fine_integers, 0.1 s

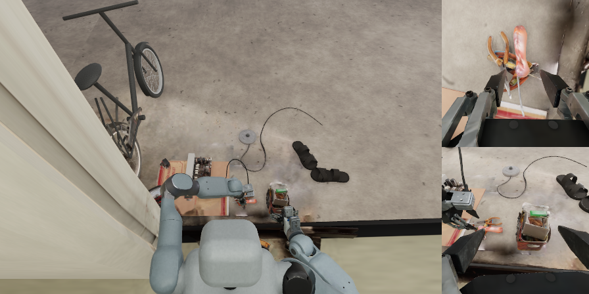R 383 -282 283, 82 9 -57, 12 -99 1, 101. L 500 -107 102, 17 -26 -95, -98 -14 -13, 50. Camera -102 11 1548, 57 2 -82, 0 -100 -2
38343,-28172,28316,-27403,-1688,-14388,10140,50050,-10730,10229,22654,-20000,4610,4963

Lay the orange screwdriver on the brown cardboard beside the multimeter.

38339,-28180,28309,-27396,-1694,-14387,10140,50257,-10643,10229,22668,-20053,4654,4902
